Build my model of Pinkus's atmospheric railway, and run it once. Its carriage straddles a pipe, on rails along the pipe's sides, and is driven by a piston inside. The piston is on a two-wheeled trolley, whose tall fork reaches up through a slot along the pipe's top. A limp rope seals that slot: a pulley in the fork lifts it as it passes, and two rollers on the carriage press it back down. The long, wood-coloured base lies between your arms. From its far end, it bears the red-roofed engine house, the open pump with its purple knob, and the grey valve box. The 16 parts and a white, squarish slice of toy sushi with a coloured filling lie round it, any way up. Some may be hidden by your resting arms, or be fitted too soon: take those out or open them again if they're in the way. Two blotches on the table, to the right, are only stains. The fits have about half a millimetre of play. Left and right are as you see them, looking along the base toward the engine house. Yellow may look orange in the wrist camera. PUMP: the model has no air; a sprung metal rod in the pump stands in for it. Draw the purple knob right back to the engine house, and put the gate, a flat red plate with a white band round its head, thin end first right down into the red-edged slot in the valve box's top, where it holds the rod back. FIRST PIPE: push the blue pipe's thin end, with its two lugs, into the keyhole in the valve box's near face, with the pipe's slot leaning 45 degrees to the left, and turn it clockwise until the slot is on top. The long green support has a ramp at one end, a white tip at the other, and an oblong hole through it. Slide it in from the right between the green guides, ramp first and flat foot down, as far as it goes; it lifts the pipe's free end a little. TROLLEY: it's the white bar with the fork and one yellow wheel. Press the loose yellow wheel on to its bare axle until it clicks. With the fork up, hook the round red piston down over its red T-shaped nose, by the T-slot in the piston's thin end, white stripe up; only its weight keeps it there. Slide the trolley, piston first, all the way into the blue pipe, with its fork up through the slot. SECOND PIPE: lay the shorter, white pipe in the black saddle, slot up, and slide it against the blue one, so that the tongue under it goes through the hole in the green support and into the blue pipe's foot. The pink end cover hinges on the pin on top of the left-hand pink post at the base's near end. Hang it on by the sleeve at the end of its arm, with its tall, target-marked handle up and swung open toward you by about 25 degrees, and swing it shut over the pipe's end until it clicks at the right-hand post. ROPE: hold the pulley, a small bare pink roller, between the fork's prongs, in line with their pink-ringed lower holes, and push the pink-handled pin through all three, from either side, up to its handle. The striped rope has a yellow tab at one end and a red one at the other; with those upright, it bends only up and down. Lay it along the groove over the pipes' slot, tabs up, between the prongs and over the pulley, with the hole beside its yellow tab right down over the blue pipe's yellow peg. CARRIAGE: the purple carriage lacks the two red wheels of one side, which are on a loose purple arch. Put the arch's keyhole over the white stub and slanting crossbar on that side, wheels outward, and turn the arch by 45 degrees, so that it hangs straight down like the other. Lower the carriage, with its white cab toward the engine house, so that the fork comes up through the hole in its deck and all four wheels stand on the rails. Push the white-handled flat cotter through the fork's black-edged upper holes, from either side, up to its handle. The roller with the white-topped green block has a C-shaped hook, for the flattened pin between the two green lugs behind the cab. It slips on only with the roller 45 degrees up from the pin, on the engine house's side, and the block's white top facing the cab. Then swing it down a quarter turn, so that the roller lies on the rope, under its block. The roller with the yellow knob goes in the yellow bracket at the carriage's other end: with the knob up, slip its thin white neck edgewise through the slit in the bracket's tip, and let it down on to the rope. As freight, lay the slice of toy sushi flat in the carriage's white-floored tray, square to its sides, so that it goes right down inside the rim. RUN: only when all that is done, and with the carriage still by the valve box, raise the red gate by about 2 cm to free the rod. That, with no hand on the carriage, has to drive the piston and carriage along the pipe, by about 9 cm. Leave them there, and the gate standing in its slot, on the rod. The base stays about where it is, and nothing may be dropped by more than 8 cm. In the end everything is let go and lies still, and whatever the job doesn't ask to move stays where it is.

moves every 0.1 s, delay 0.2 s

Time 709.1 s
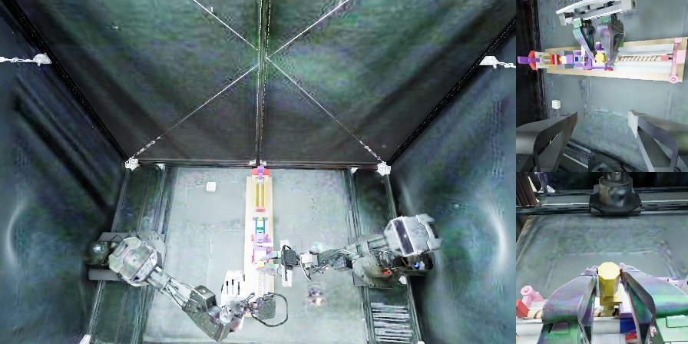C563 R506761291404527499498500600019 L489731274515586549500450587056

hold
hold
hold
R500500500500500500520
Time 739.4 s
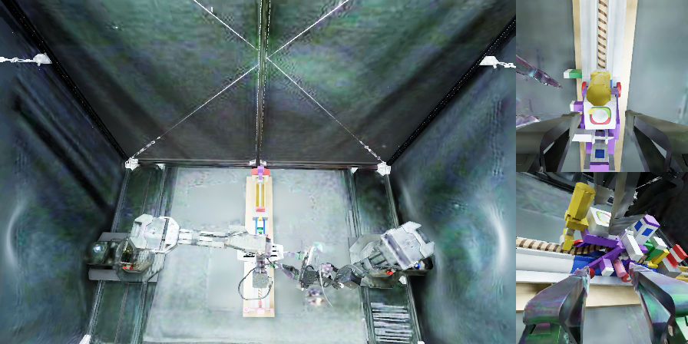C563 R525771298408522533520454586038 L506766300501600501600499501050

L502484501
L502493501
L502495501
L502497501
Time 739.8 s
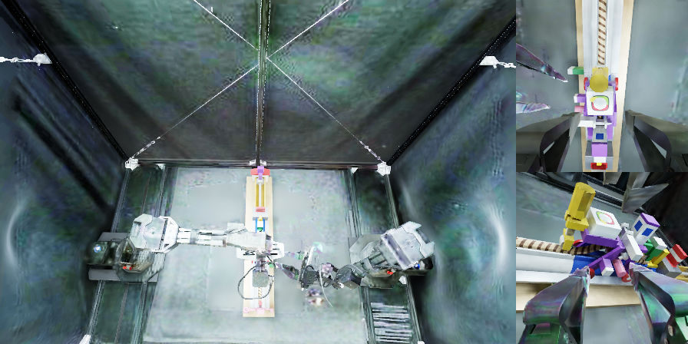C563 R525771298408522533520454586038 L506760300501600501600499501050

L502496501
L502497500
L501498500
hold
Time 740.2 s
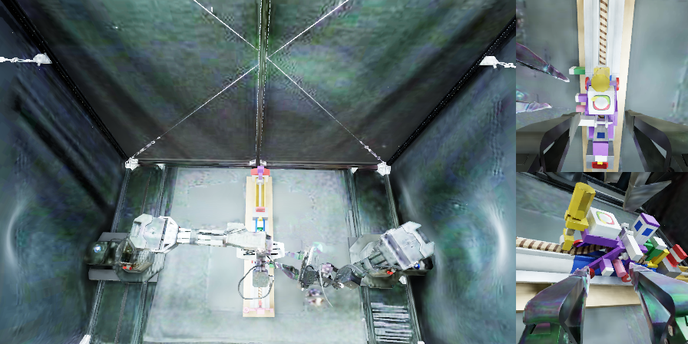C563 R525771298408522533520454586038 L506759300502600501600498501050

hold
hold
R499499502497500500514 L496496501
R499498503494501500514 L491492500
R498497505491501500508 L487489500
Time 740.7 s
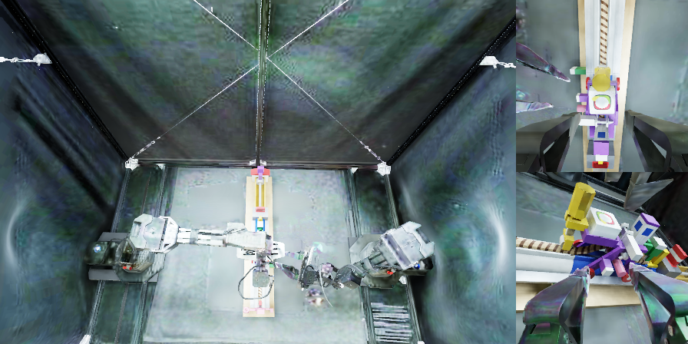C563 R525771298408522533520454586041 L506759300502600501600498501050

R499497505491501500500 L485490500
R498496506491501500500 L485492499
R499498503494501500500 L488496499
R499498504495501500500 L487500499
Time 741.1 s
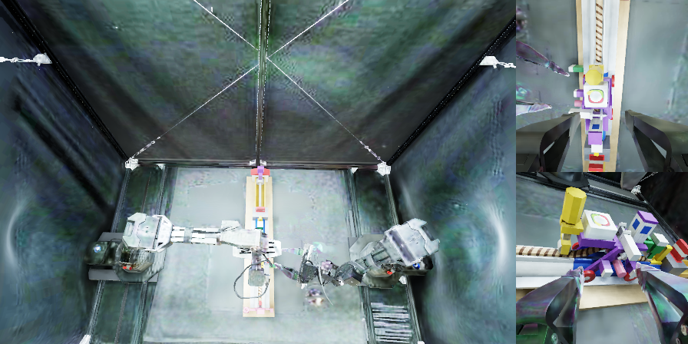C563 R524770299409525532521463590051 L503754301504600501600496501050

R499498503495501500500 L484502499
R498497505494501500500 L482502498
R498498505494501500500 L481502498
R498497504493501501500 L481503498
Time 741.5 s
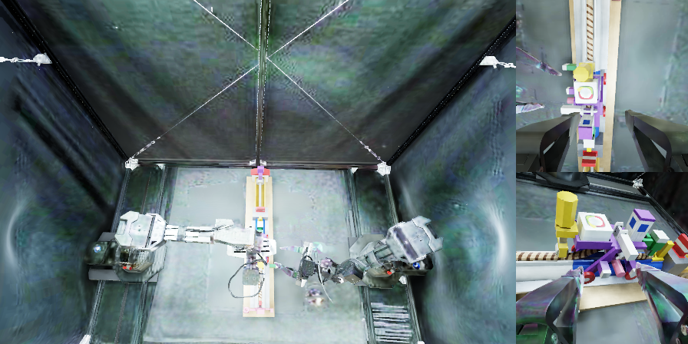C563 R524770300409527531523469593051 L498752301503600501600497502050

R497497503493500501500 L481503498
R497497503494500500500 L482504497
R497497504495501500500 L482504497
R497496504494501500500 L482504497
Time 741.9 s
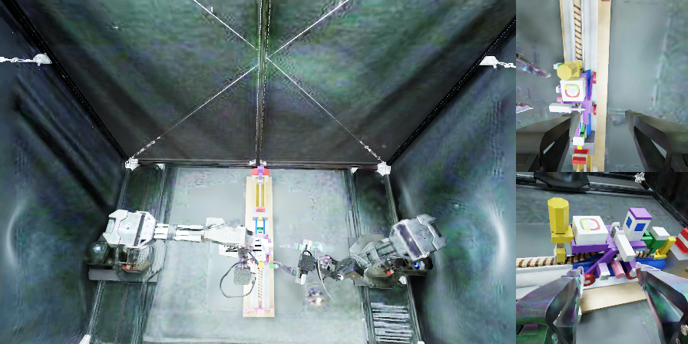C563 R524769302409529530524478595051 L493751301504600500600496501050

R497496503494501500500 L481504497
R497496505494501500500 L481504497
R496496504494501500500 L481505497
R496495504494501501500 L481505497
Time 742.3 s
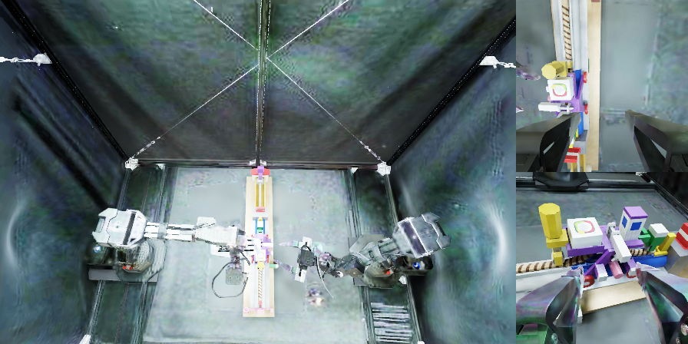C563 R524768303410532529525485596051 L487750301504600500600496501050

R496496504494501501500 L482505498
R497496504494501500500 L482505498
R497496504494501500500 L482506498
R496495505494501500500 L482505498
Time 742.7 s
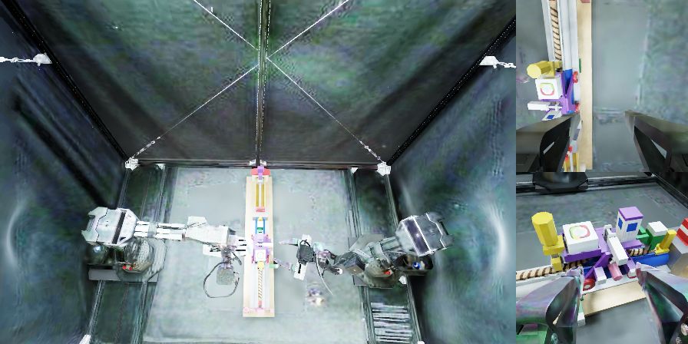C563 R523767304410534527526492596051 L481749301504600500600496501050

R496495505494501500500 L482506497
R496495505494501500500 L482506498
R496495505494501500500 L481506498
R496496504494501500500 L482506498
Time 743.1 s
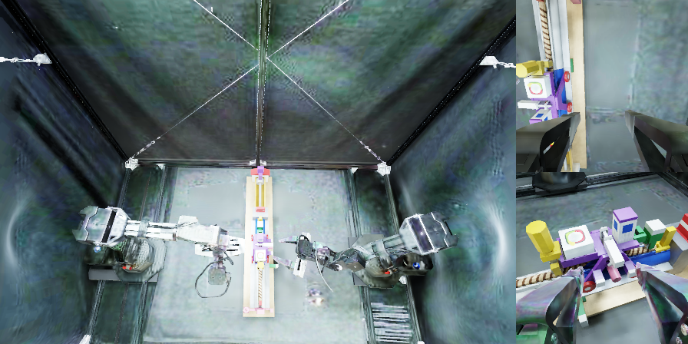C563 R523766306411537526528500596051 L475748301504600500600496501050

R496496504494502500500 L482506498
R496496504494501500500 L483506498
R496495505494501500500 L482507499
R496495506494502500500 L481507499501500503500
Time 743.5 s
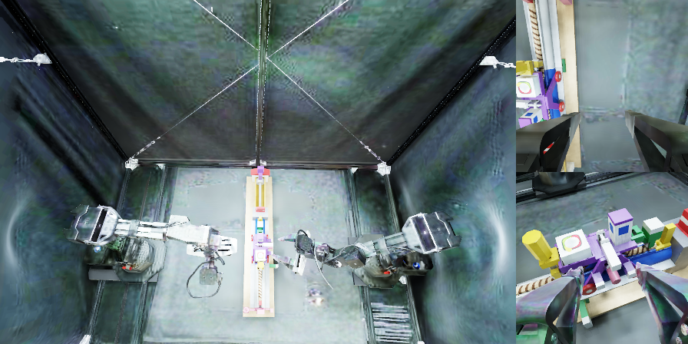C563 R522766307411539524529508595051 L469747301505600500600495501050

R496495505495502499500 L482507498501500503500
R496495505495501499500 L481507498501500503500
R496496505494501499500 L482507499501500503500
R496495506494502500500 L482507499501500503500
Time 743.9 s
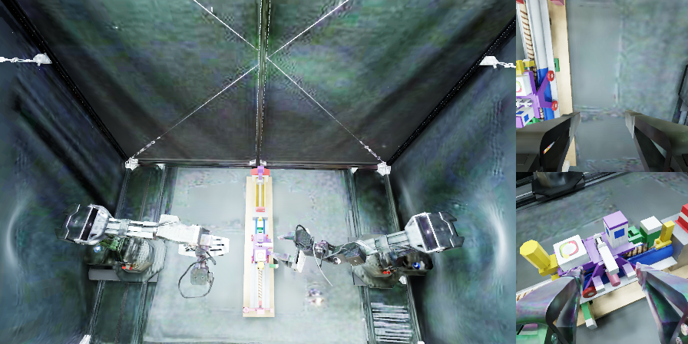C563 R521765308412542523531515594051 L463746300506600500600494501050

R496495506495502500500 L482508499501500504500
R495494506495501499500 L482508499501500504500
R495494506495501499500 L482507499501500504500
R495494506494501499500 L482507499501500504500
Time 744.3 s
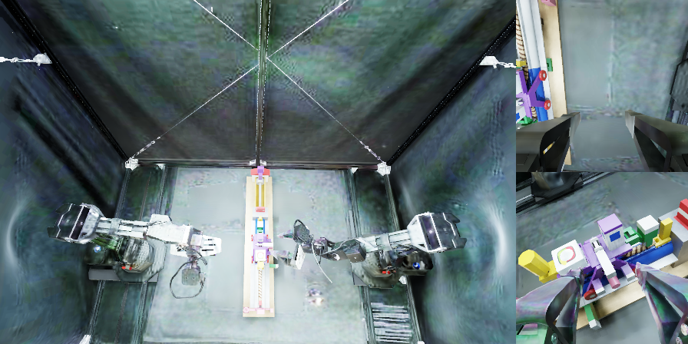C563 R521764310413544521534522592051 L458745300506600500600494501050

R496495505494502499500 L482508499500500504500
R496495505495501499500 L482508499501500504500
R494493509492503498500 L489509499501500504500
R493491513489504497500 L495509499501500504500
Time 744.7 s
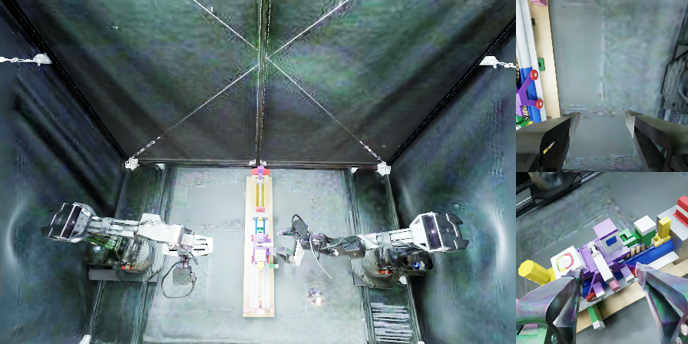C563 R520763312414547520536528589051 L452745300506600500600494501050

R493491513488504497500 L498510499501500504500
R493491513488504496500 L499510499501500504500
R492492514488504494500 L499509499501500504500
R493493514488505494500 L499510499501500504500
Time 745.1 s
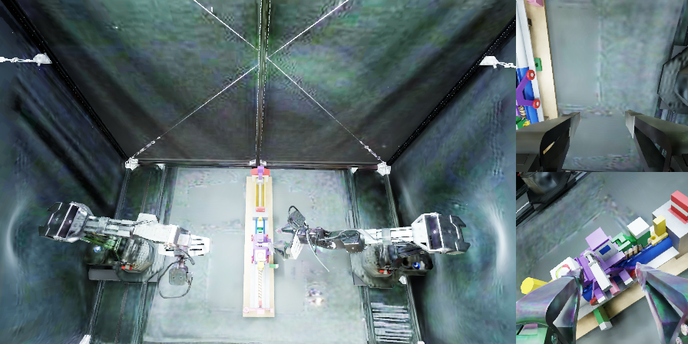C563 R519761315417553517541539582051 L450744300506600500600494501050

R493494515488506493500 L499508499500500503500
R492496515489506491500 L500505500
R493497515492504491500 L501503500
R493499516493504490500
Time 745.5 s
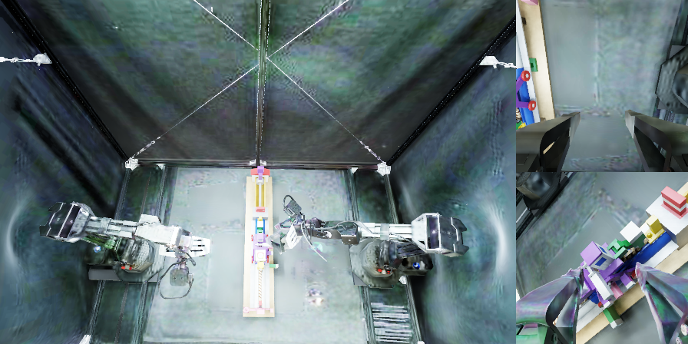C563 R517759320422561512550550571051 L449746300503600501600497501050

R493499517491505490500
R493498515492505491500
R493499516492505490500
R493500516491506489500
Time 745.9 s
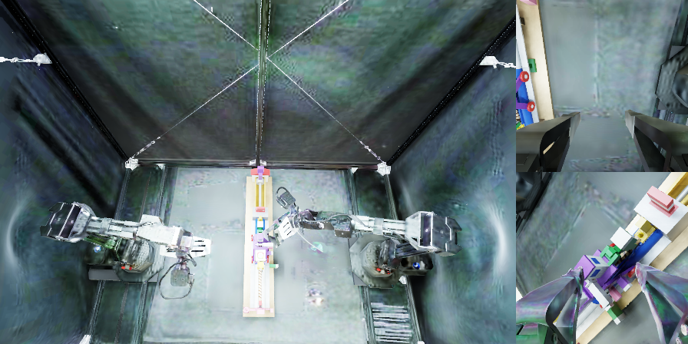C563 R515759324430571509560551561051 L450747300503600501600497501050

R493500514493505491500
R494501515493506490500
R493502516492507488500
R494501514494506490500
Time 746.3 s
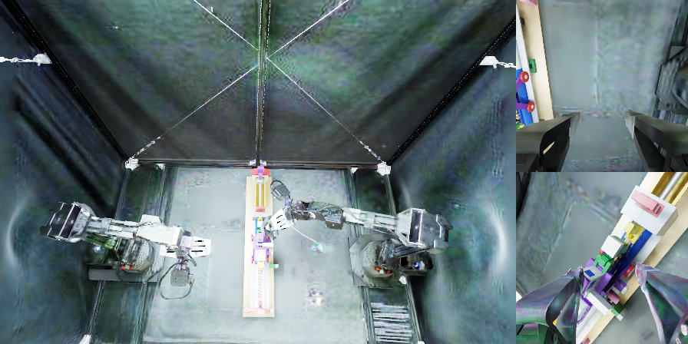C563 R514759329440580505571550550051 L450747300503600501600497501050

R494501515494506489500
R494502515494507488500
R494501514495506490500
R495501514496506489500
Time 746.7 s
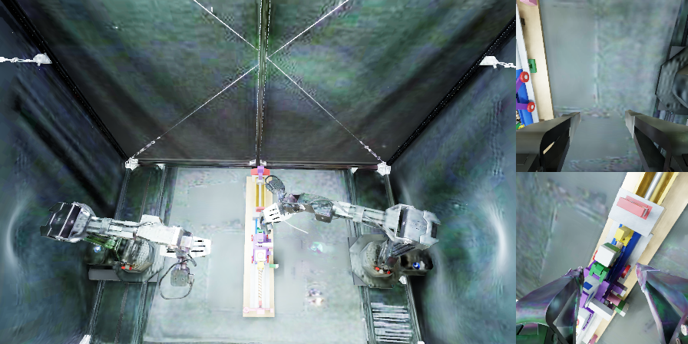C563 R512761333452588502581543539051 L450747300503600500600497501050

R495502514496507489500
R495502514497507489500
R495501514498507490500
R496500514498507491500
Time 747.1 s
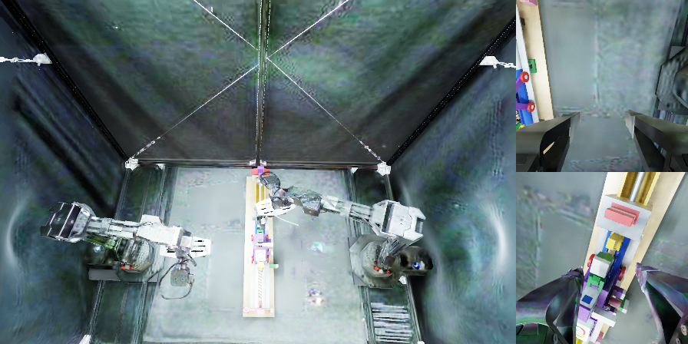C563 R511763336466594500590533528051 L450747300503600500600497501050

R496500513498506491500
R497500512499505492500
R497499511500505493500
R497498510500505494500
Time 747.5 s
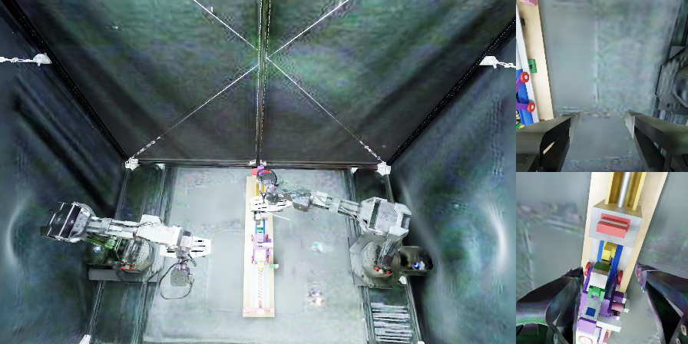C563 R510764340477597499595523519051 L450747300503600500600497501050

R497498509500505495500
R497498509500504495500
R497498509500504496500
R498498508500504496500
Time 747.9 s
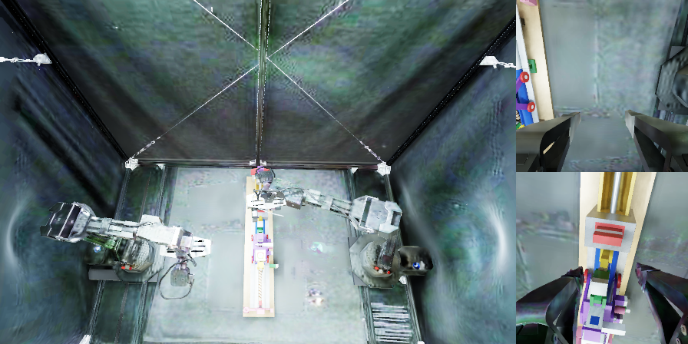C563 R509765342485599499598515513051 L450747300503600501600497501050

R498497507500503497500
R498497507500503497500
R498497508501503497500
R498497508501504496500
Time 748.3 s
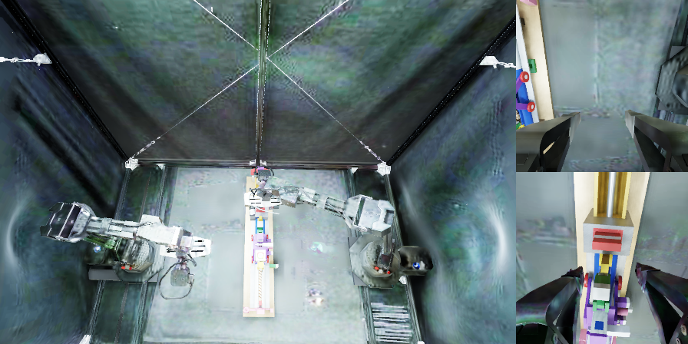C563 R508766343491600498599510508051 L450747300503600501600497501050

R498497508501504496500
R498497508501504496500
R498497508501504496500
R498497508501504496500
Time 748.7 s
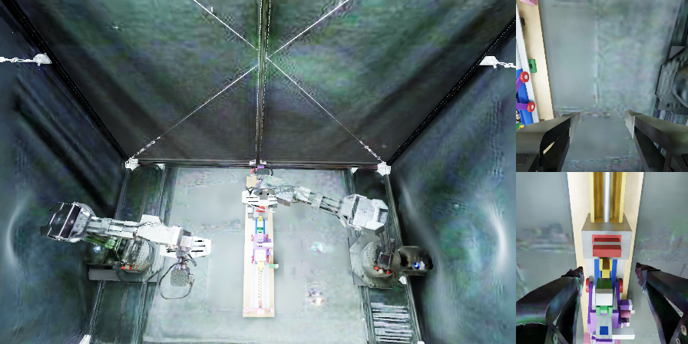C563 R508767345496600499600504503051 L450747300503600501600497501050

R499496506501502498500
R499495505
R499494503
R499495503
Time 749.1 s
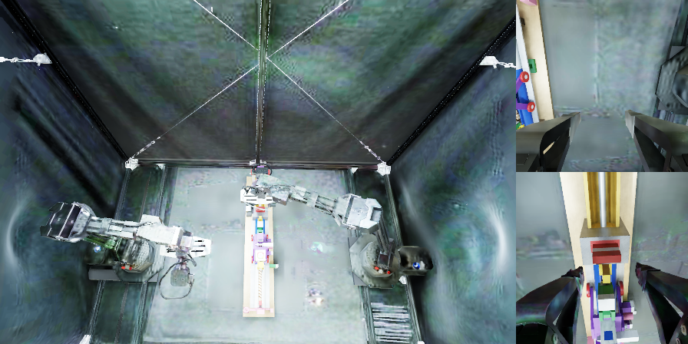C563 R508767347501600499600499500051 L450747300503600501600497501050

R499495503
R500495503
R500496503
R500497502
R500498501
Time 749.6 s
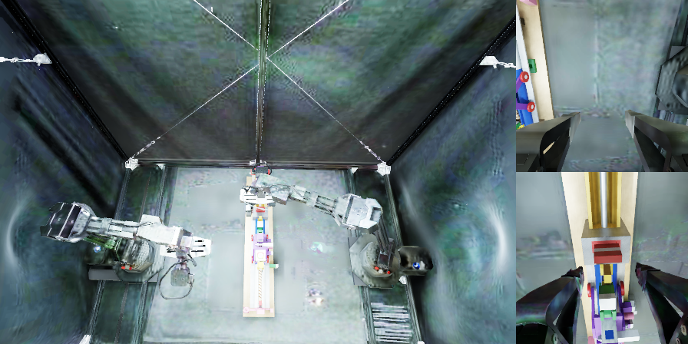C563 R507767347500600499600500499051 L450747300503600501600497501050

R500498501
R500498500
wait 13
R500504500
R500508500
R501512500
R502514500
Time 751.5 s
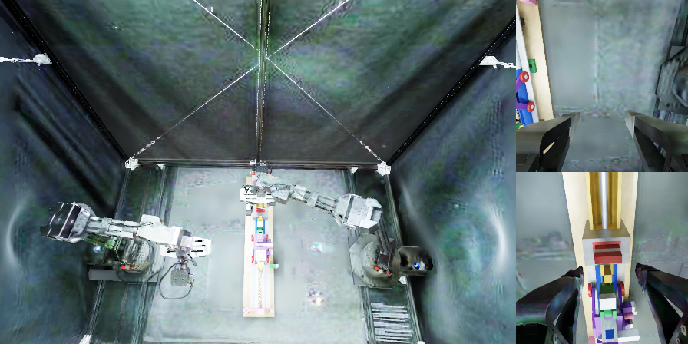C563 R507766347500600500600500499051 L450747300503600501600497501050

R503515499
R503515499
R503512499
R503511499
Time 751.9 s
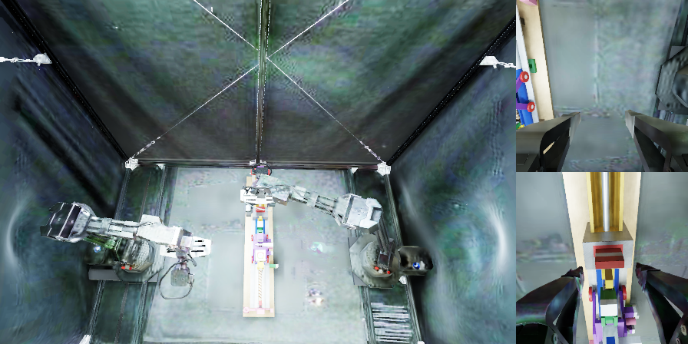C563 R507769347499600500600501499051 L450747300503600501600497501050

R502511499
R502512499
R502512499
R502513499
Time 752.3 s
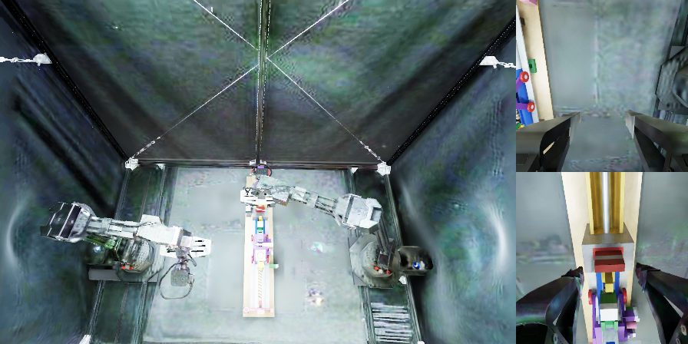C563 R507770347498600500600502499051 L450747300503600501600497501050

R503514499
R503515499
R503514499
R502514499
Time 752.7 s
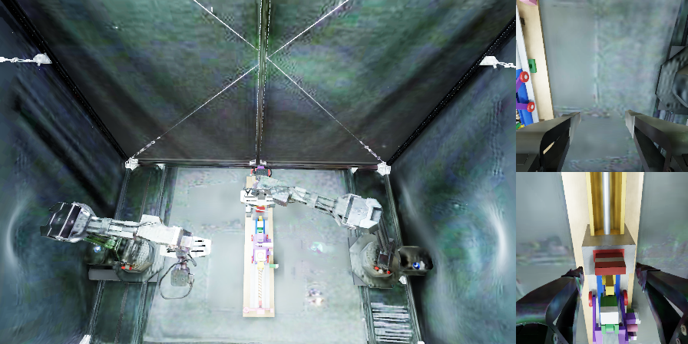C563 R507772347498600501600502499051 L450747300503600501600497501050

R502515499
R503517499499501497500
R503517499499501497500
R503517499499500497500
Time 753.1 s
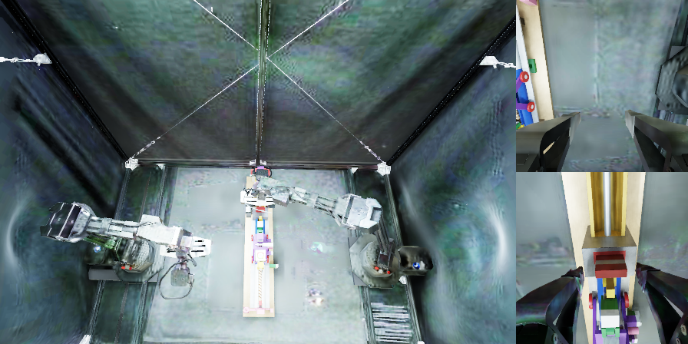C563 R507773348498600501600502499051 L450747300503600501600497501050

R503514499499500497500
R503513498
R503512499
R503512498
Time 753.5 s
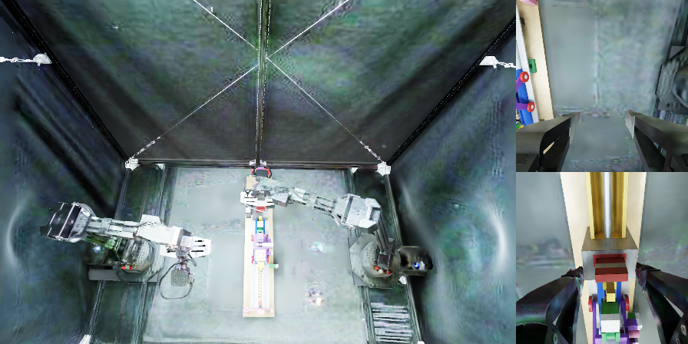C563 R507774348498600501600502499051 L450747300503600501600497501050

R503512499
R503509499
R502505499
R500503499
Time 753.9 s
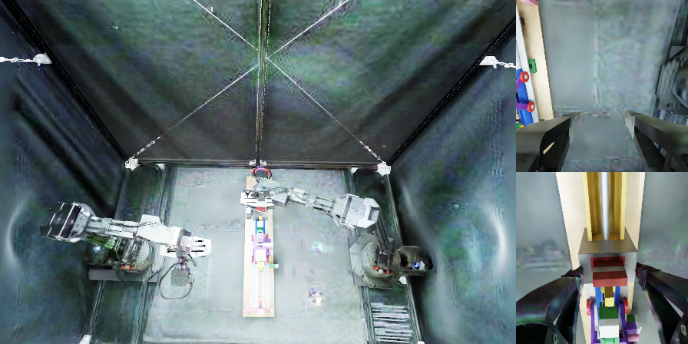C563 R507776347500600500600500499051 L450747300503600501600497501050

hold
hold
hold
hold
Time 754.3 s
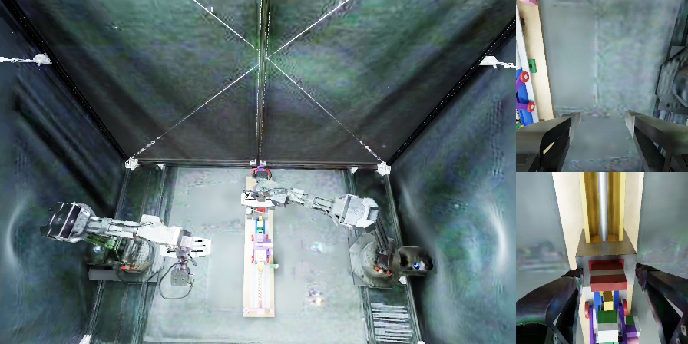C563 R508777347501600500600499499051 L450747300503600501600497501050

R500499499500500500460
R500499500500501500460
R500499500500500500462
R500499500500500500470
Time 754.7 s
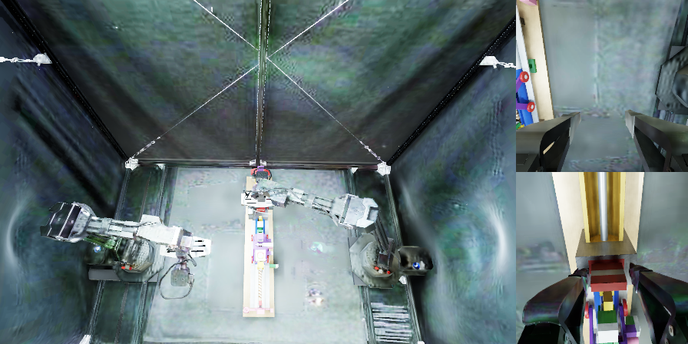C563 R508777347500600500600500499035 L450747300503600501600497501050

R500499500500500500470
R500499499501500500470
hold
hold
hold
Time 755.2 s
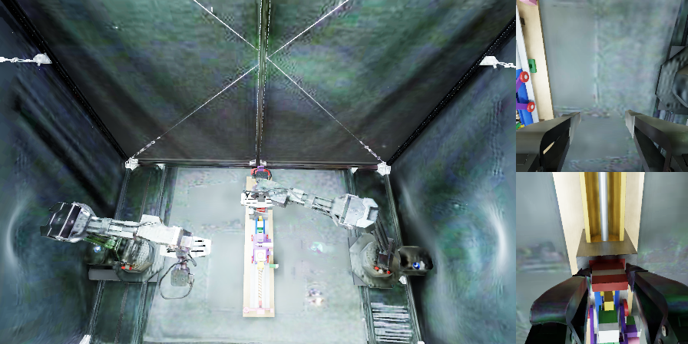C563 R508777347500600500600500499031 L450747300503600501600497501050

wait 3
R500496500
R500492501
R500489501
R500486500
R500483500
R500481500
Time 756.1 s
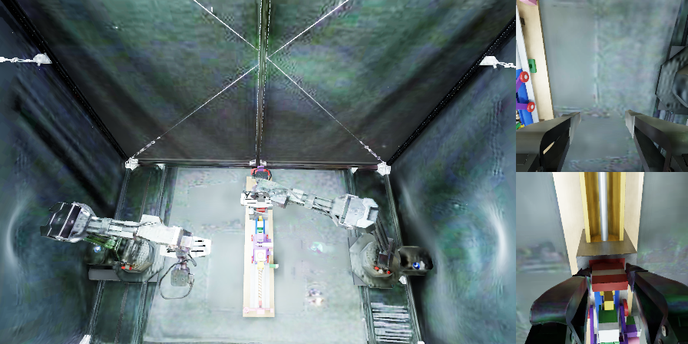C563 R508777347501600501600499499031 L450747300503600501600497501050

R500483500
R500485500
R500486500
R500487500
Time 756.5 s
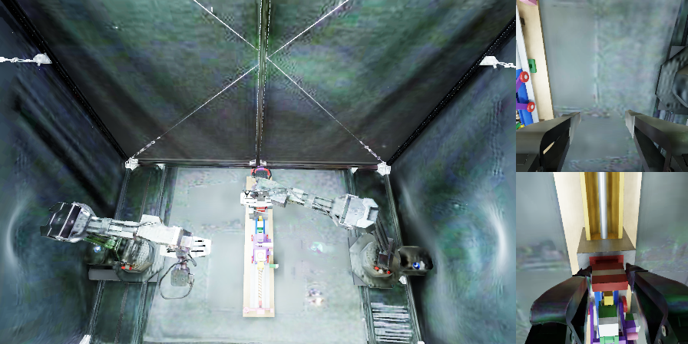C563 R508775347501600500600499499031 L450747300503600501600497501050

R500487500
R500487500
R499487500
R500487499
R500488500
R500488499
R500488499
R499489500
R500492500
R500493500
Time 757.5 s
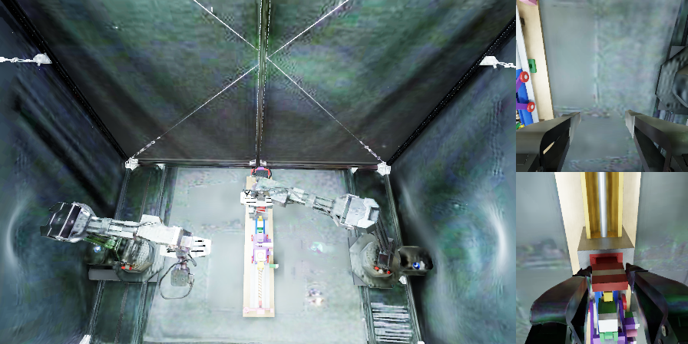C563 R508774347501600501600499499031 L450747300503600501600497501050

R500497500
R499500500
hold
hold
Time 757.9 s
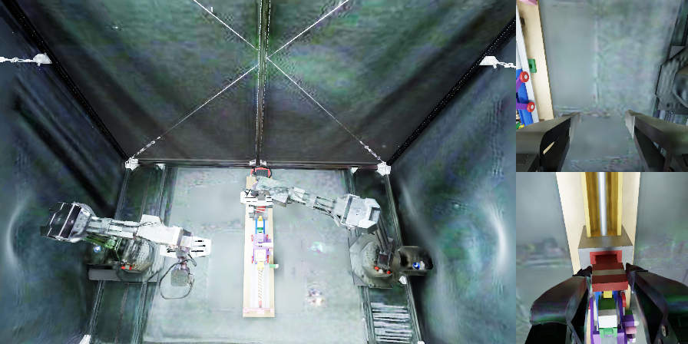C563 R508773347501600501600499499031 L450747300503600501600497501050

hold
hold
hold
hold
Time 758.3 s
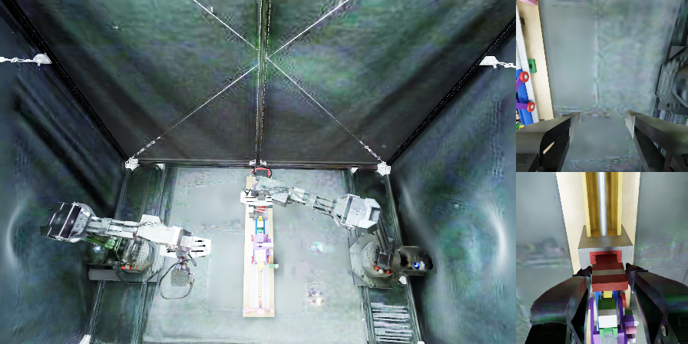C563 R508773347501600501600499499031 L450747300503600501600497501050

hold
hold
hold
hold
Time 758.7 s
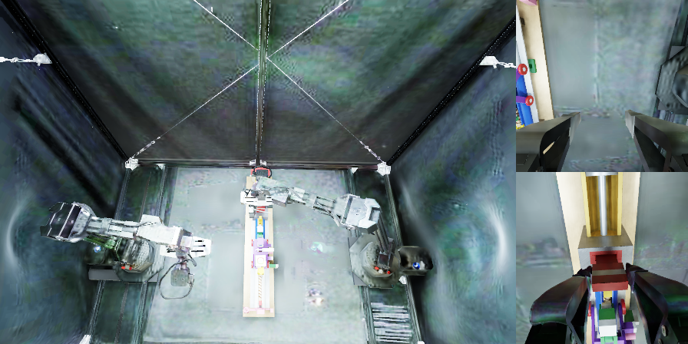C563 R508773347501600501600499499031 L450747300503600501600497501050

hold
hold
hold
hold
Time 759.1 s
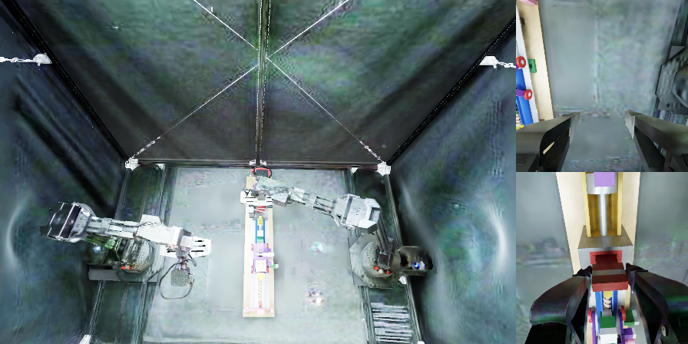C563 R508773347501600501600499499031 L450747300503600501600497501050

hold
hold
hold
hold
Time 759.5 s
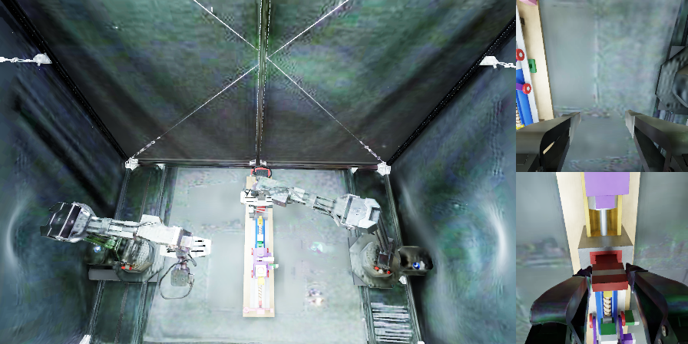C563 R508773347501600501600499499031 L450747300503600501600497501050

hold
hold
hold
hold
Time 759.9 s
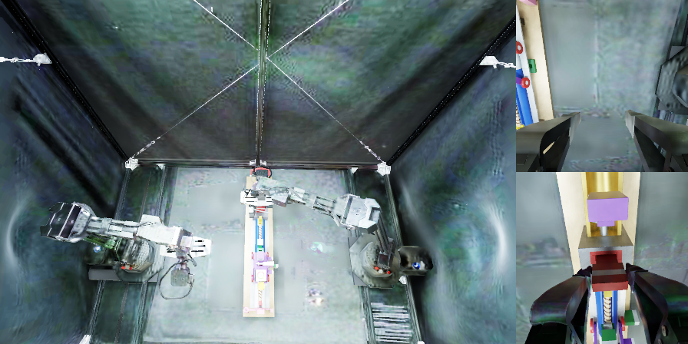C563 R508773347501600501600499499031 L450747300503600501600497501050

hold
hold
hold
hold
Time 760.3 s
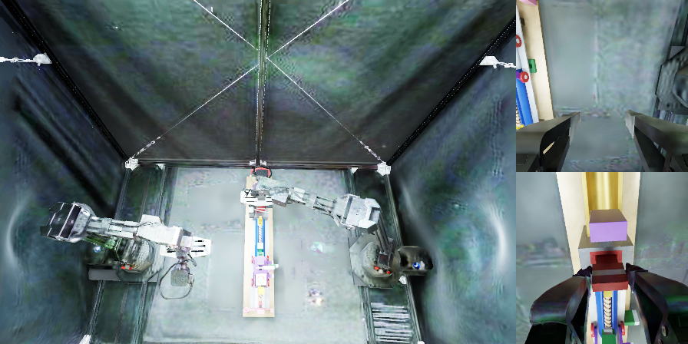C563 R508773347501600501600499499031 L450747300503600501600497501050

hold
hold
hold
hold
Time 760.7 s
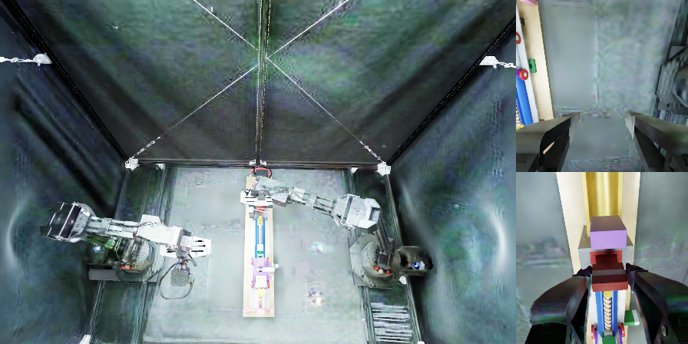C563 R508773347501600501600499499031 L450747300503600501600497501050

R501500500500500500520
R501499499499500500520
R501498500500500500517
hold
R501494500
R501488500
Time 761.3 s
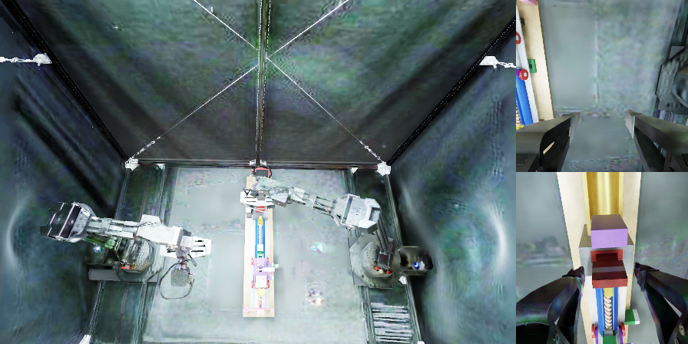C563 R507773347500600500600500499049 L450747300503600501600497501050

R500481500
R499480501
R498478502
R498476502
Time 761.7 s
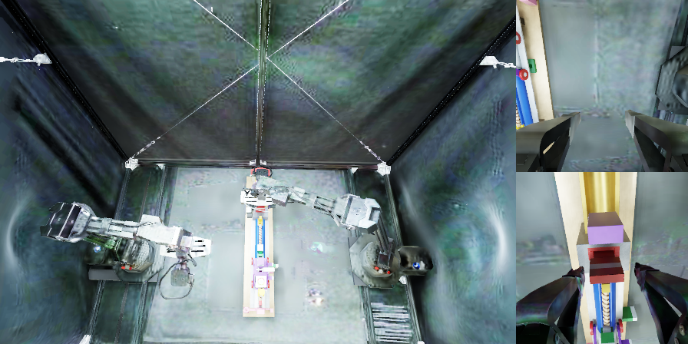C563 R508771347502600500600498499049 L450747300503600501600497501050

R498473501
R499472501
R499473501
R499476502
